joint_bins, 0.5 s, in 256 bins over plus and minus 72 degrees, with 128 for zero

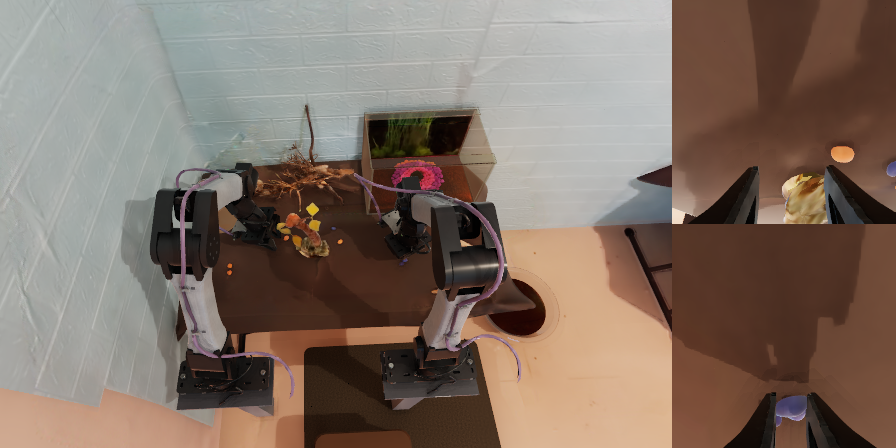R joints 3 100 53 -41 -2 -25, 286 -209 25, 3 4 -100, 47 -88 -2, 15. L joints -6 117 76 -54 22 -78, 334 130 35, -12 -36 -92, 96 -29 -1, 34. Camera -166 -25 930, 52 -1 -85, -5 -100 -2

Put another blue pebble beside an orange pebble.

150 104 90 202 114 149 0 139 101 92 149 95 213 98
